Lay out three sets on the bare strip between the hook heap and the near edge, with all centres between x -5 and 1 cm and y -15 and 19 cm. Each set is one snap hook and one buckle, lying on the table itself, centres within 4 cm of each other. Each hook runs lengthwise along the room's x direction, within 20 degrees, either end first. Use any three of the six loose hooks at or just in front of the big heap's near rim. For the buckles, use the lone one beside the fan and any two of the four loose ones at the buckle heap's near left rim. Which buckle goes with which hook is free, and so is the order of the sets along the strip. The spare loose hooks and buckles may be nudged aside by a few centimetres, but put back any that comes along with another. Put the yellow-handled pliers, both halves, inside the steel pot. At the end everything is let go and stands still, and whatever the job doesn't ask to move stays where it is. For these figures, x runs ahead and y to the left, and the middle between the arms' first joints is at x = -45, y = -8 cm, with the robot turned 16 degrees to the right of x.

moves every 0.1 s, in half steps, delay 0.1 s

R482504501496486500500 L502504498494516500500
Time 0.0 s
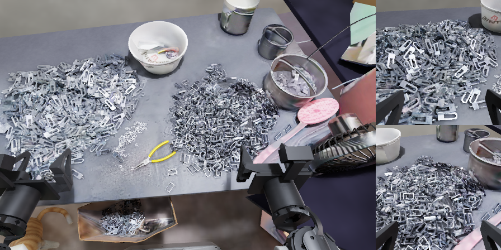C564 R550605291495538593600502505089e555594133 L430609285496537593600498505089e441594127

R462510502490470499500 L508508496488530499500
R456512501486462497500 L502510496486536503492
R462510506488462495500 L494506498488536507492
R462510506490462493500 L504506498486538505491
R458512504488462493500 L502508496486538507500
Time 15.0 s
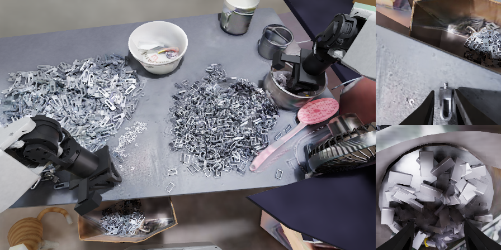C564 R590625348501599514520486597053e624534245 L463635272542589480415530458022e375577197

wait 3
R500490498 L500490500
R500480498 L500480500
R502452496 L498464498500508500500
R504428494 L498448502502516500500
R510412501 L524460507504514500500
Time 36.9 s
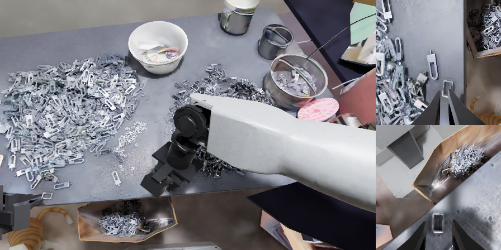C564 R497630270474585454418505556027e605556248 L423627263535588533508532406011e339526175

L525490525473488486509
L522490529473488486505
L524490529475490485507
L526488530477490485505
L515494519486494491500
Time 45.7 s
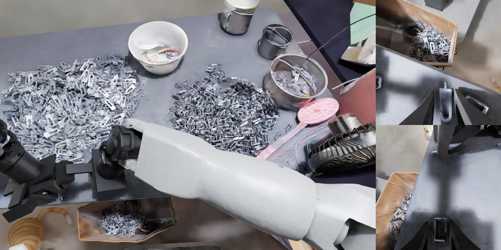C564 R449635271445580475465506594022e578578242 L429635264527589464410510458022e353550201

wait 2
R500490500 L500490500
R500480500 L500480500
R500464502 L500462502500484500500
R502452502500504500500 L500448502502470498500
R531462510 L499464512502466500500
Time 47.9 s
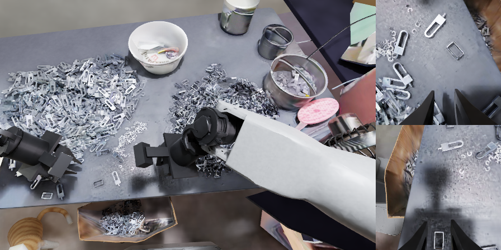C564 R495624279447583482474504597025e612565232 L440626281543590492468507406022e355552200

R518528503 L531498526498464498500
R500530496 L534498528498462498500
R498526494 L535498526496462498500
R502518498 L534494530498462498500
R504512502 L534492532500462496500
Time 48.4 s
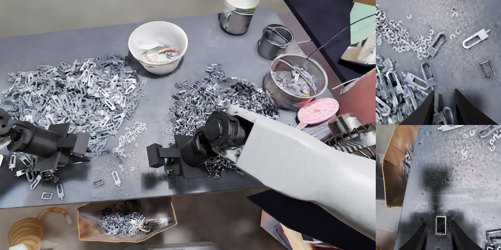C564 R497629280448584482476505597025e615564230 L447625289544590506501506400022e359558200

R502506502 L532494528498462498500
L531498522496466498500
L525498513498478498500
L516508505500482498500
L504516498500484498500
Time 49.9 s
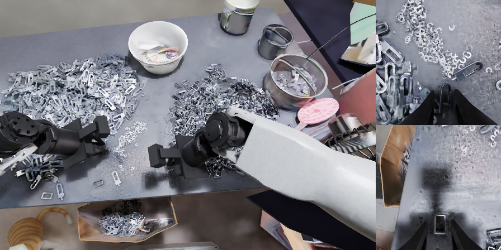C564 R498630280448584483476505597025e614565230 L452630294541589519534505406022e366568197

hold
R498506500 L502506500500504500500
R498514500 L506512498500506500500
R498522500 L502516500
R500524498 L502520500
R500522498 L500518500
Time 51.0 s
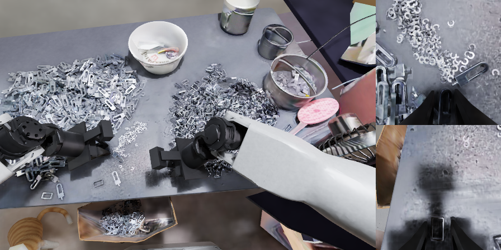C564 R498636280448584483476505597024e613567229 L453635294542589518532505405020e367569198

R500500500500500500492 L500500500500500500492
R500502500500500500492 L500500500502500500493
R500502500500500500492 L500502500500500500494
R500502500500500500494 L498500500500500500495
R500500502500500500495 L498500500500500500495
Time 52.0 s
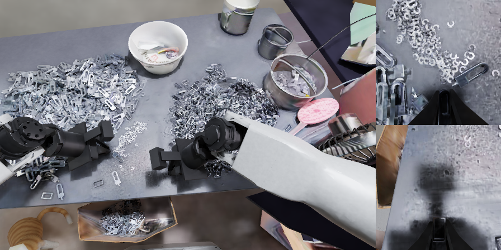C564 R497635280448584483476505597013e613566229 L453635294542589518532505405012e367569198

R500432500 L498436498
R504450504 L496450506
R506474508 L496476508
R506494502 L498496502
R504496498 L498502496
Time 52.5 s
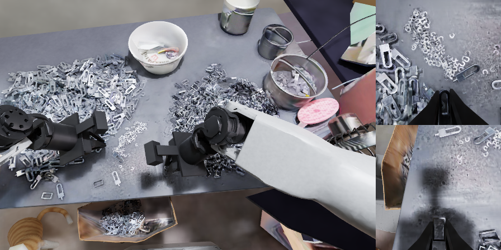C564 R496626281447583484475503597013e614564230 L453625295542589520532506405012e365566199

R504498496
R504498498
hold
hold
hold
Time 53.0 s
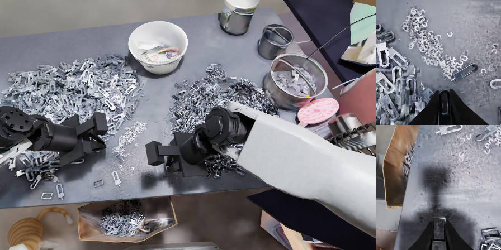C564 R497626280448584483475504597013e614564230 L453626294542589519532505405012e364566199

hold
R490500499 L499500490502516500500
R482500497 L495500478502532502500
R476500497500498502500 L489502475504538504500
R470500496 L485494487508536504500
R470502496500498504500 L487492487508536502500
R470502496 L487496483506536502500
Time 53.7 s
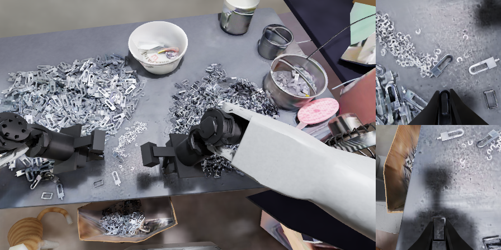C564 R493626279447583482475505597013e612565231 L452627287545589507502507400012e361561200

R470502496500498504500 L489500477506538502500
R466502496 L491500477506538502500
R460504494500498504500 L491500479504538500500
R458504494 L491498481506538500500
R458504494500496504500 L491498481506538500500
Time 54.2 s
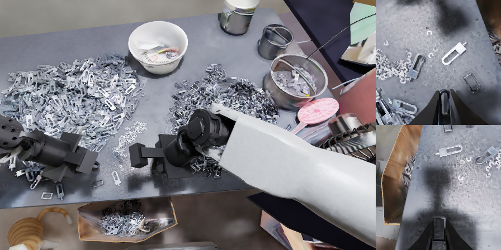C564 R486626279445582481474505596013e608568233 L451628280545589494469510406012e358557201

R458504494 L491500477506538500500
R458504496 L493498478506538500500
R458502496500496504500 L493500478506538500500
R458502496 L493500476504538500500
R458504496 L493498476504538500500
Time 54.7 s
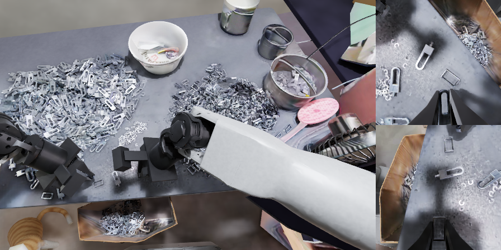C564 R478628277444580478472506596013e602571235 L448629273540590483439512421012e357555202

R458502496500498504500 L493498478504538498500e502502498
R458502496 L495498478506538498500e502504498
R458502498500496504500 L497500476506538498500
R460502496 L500502472504536498500
R470502496e476516499 L501502482502524498500
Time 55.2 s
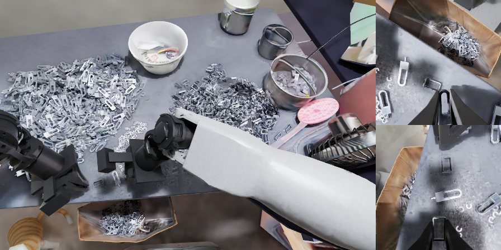C564 R469629275443579476470507595013e596574236 L446629266534590473418515445012e357554203

R484508501e484514493 L502508496502516498500
R494516502 L502514502502516500500
R500524500 L504516506502516500500
R498520498 L506516504500514500500
R496512498 L508510500500508498500
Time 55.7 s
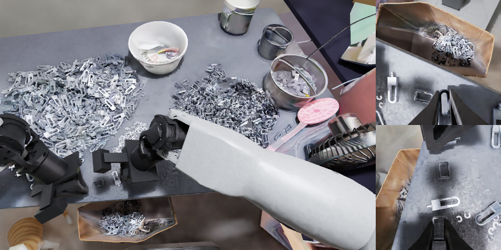C564 R468631276443579477470507595013e593576236 L446632265531590469411515456012e358555204

R494512498 L506508504
R494514500 L504510504
R496514500 L504512504
R496510498 L506508502
R496506500 L508506500
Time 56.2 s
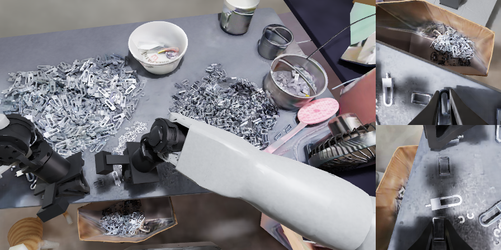C564 R468634275443579476470507595013e593577235 L445634266530590470411515457012e359556204

R494504500502498502514 L508504500500502500514
R494502500502498502509 L508502500500502500509
R494502500502498500505 L508502500500502498505
R496502500 L506500500
R496502500 L504500500
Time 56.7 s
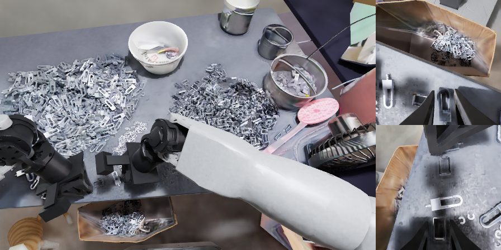C564 R468634275443579476469506595022e592577235 L445634266530590469411515458021e359557205

L504500500
L504500500
hold
hold
hold
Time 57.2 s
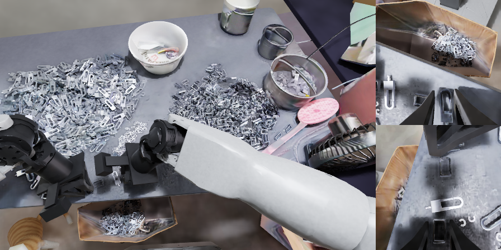C564 R467634275443579476469506595022e592577235 L446634266530590469411516458021e359556205

hold
R500490500 L500490500
R500480500 L500480500
R500464500 L498464500
R502450500 L498450500
R518424507 L488424501504498502500
R537406516 L482402503506498502500
R559426525502502496500 L466412496508500504500
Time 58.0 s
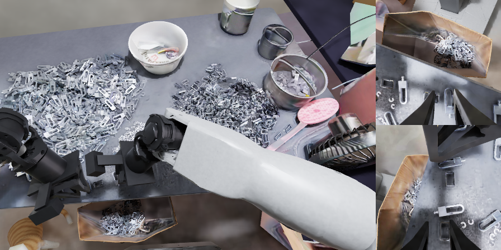C564 R468621274443578475468506594022e596574237 L446621264531590469410516459021e356552204

R572458530502502494500 L450434493512500507500
R579478527500502494500 L443450485514498507500
R555490513 L459472486508498506500
R553490513500500496500 L478490491
R559486515500500496500
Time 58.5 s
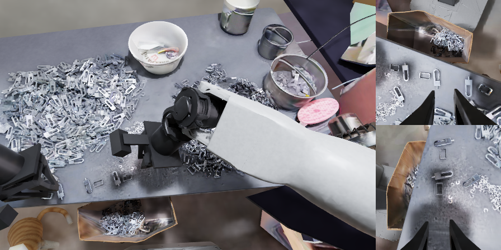C564 R483615281446581478469506595022e606566237 L438609263527593477410516460021e349542199

R567480520500500496500
R557488519
R547488519500502496500e525488489
R537490512e519492489
R533492510502500498500
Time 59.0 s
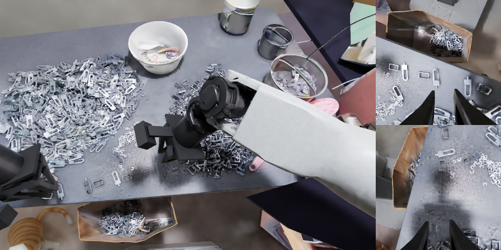C564 R494610286447582478469505595022e612561236 L438609263527593477410516459021e349542199

R532498504
R532500504
R524496503
R520496503498500498500
R518496503
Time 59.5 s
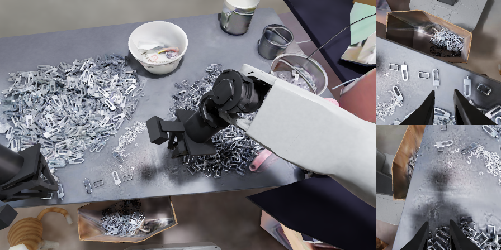C564 R500611286449583478469506595022e615560234 L438610263527593477410516459021e349542199

R518496503
R518494505
R514496503
R508494502
R504494500
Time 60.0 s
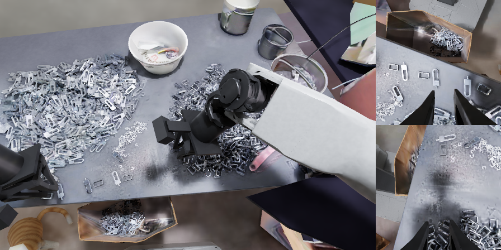C564 R502611286449583478469506595022e617559234 L438610263527593477410516459021e349542199

R502496500
R504498502
hold
hold
hold
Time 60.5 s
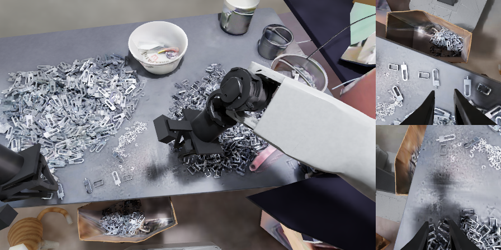C564 R503611286449583478469507595022e617559234 L438610263527593477410516459021e349542199

hold
hold
hold
hold
hold
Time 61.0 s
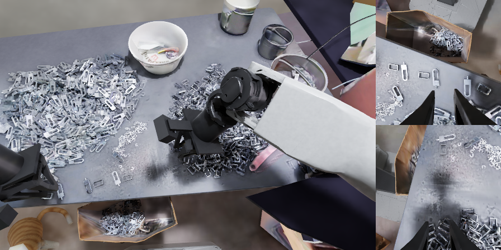C564 R503611286449583477469507595022e617559234 L438610263527593477410516459021e349542199

hold
hold
hold
hold
hold
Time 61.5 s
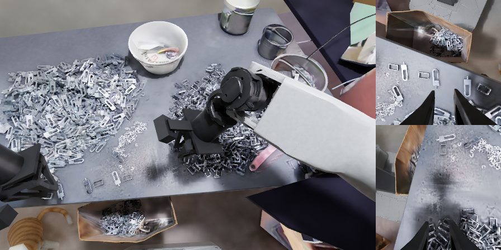C564 R503611286449583477469507595022e617559234 L438610263527593477410516459021e349542199

done
